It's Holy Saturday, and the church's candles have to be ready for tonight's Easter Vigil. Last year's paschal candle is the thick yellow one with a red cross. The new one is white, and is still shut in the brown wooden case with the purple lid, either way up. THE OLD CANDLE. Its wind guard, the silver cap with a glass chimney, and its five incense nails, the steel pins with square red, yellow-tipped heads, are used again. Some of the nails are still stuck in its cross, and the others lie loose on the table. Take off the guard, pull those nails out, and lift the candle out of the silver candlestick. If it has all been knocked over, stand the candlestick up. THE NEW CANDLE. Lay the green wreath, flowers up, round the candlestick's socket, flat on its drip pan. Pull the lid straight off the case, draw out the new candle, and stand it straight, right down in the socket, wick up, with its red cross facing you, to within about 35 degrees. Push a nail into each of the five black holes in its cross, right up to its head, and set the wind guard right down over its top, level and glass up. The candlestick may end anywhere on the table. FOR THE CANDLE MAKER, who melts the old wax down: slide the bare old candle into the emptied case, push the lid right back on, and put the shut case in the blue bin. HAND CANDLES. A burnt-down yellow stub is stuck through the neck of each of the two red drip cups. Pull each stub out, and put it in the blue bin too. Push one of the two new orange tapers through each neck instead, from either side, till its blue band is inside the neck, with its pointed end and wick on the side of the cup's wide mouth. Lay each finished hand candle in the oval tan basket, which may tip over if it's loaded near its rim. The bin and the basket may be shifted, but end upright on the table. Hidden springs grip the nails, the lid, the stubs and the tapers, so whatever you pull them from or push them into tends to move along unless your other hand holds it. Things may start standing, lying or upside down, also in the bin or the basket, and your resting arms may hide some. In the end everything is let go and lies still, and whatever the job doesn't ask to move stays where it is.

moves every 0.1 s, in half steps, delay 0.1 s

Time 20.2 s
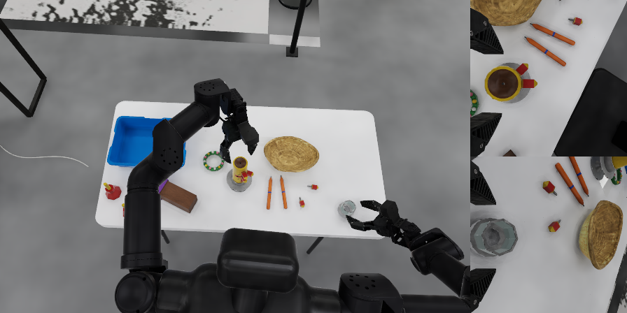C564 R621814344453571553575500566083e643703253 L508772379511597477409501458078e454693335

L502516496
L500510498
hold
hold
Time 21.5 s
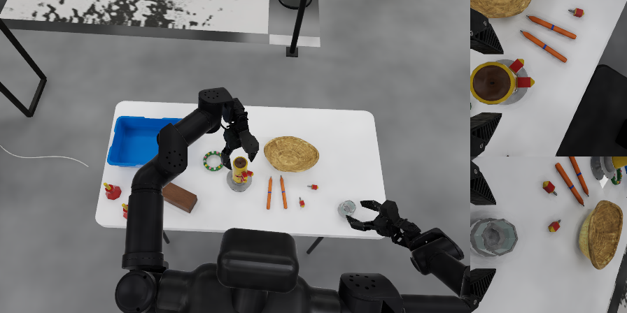C564 R621814344453571553575500566083e643703253 L509782377510597477408500460078e455699335

L500516496e492518499
L502516496e492518499
L509512493
L504506496
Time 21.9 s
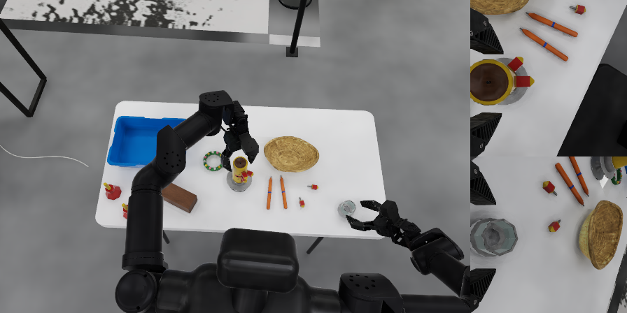C564 R621814344453571553575500566083e643703253 L509785376510597476408500460078e454701335

L502502498500500500465
L500500500502500500465
L500500502502500500471
L498498502500500500488
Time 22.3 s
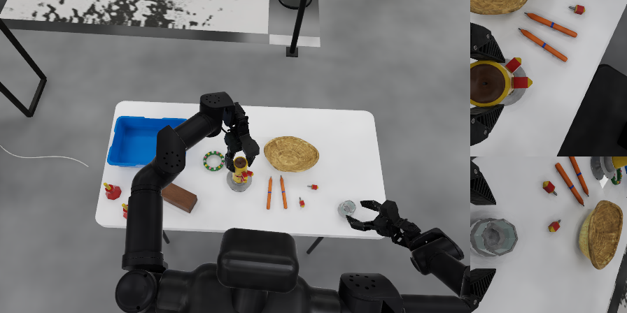C564 R621814344453571553575500566083e643703253 L509785376510597477408500460056e454701335

L498498502500500500487
L500498500500500500487
hold
hold
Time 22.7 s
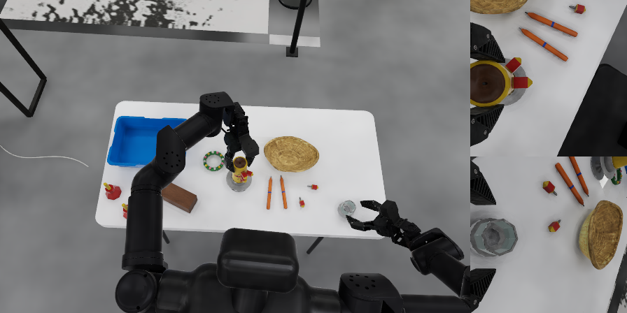C564 R621814344453571553575500566083e643702253 L509785376510597477408500460056e454701335

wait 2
R481478504500498500495 L500502500500498500490
R463458508500498500495 L498504500500496500490
R448444518502498500490 L498504500500488500490
R441444519502498500492 L500504500500480500490
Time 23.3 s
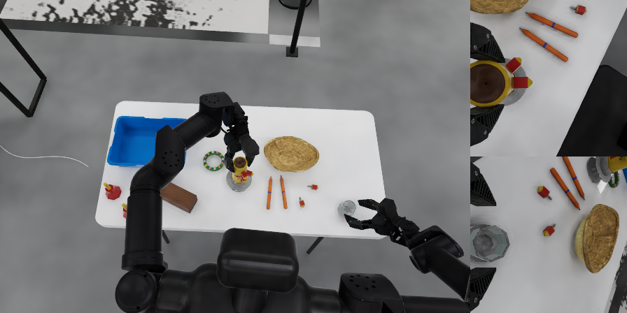C564 R616808344453571552575501566078e643699251 L509785376511597477410500456056e452700335

R448450516502498500495 L500502498500482502490
R446454516502498500492 L498502496500480502490
R442458517502498500493 L500504498500478500490e468494498
R433456520502498502495 L498504498500478500490e468498498
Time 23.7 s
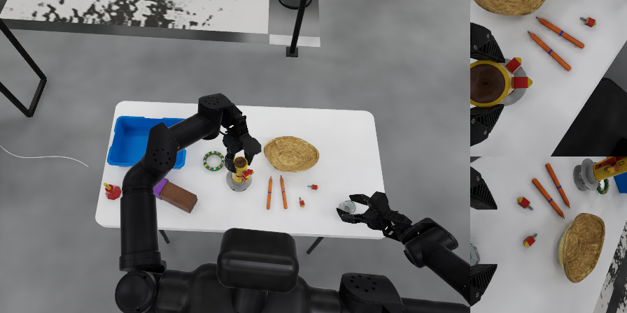C564 R605800347453571552574500567069e643695249 L509785376514597480418500443056e447697335

R433458518502498502492 L502504496498480500490
R431458518502498500493 L502502496498482500490
R431460518502498500495 L500504496500484500490
R456472513 L500504496500490500490
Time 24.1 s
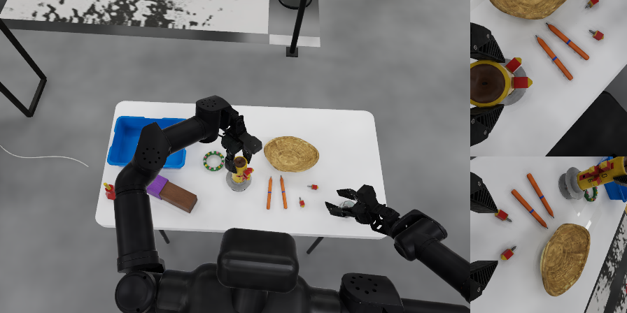C564 R593792350452571552574501567062e643694249 L509785377517597482427500432056e443696335

R454474513502498500488 L500502496
R442474513500498500488 L500504496
R421462519502496502490 L500504496
R452476515 L500504496
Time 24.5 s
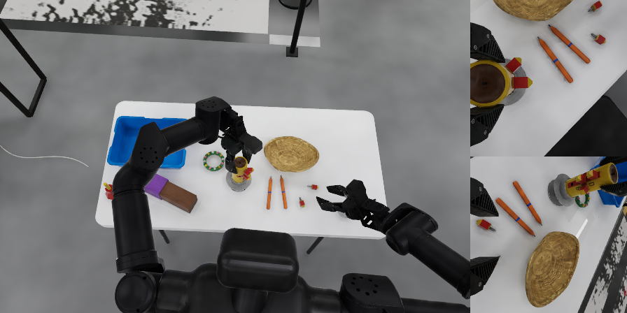C564 R583788352452571551573501568052e643695251 L509785376517597482428500431056e442695335

R452476513504496500493 L500504496
R442478513502498500494 L500502498
R421468517502496502495
R450478512
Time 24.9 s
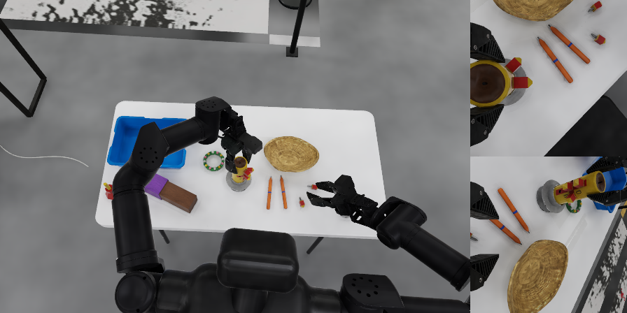C564 R572784355451571551573501569046e643697255 L509785376517597482428500431056e442695335

R450478512502498500488
R440482515500498500488
R418472517502494502490
R450480512
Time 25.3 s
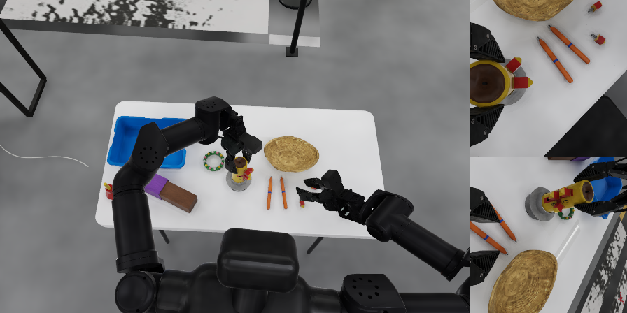C564 R562781357451571550572501569035e642701261 L509785376517597482428500431056e442695335

R450482512
R440484515 Le496512500
R420478517e480546550 Le496512500
R448484510e487534529
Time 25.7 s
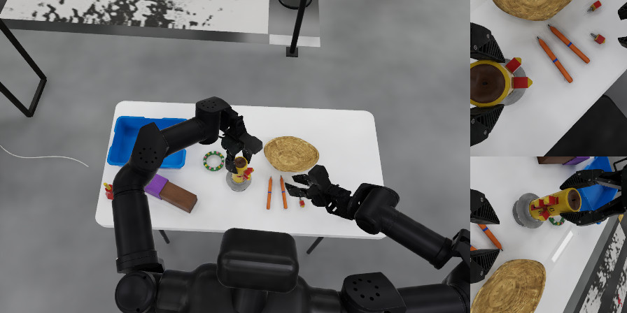C564 R551778360451571551572500570034e640705268 L509785376517597482428500431056e442696335

R449490508502496502500
R438494511
R422488515
R452488513
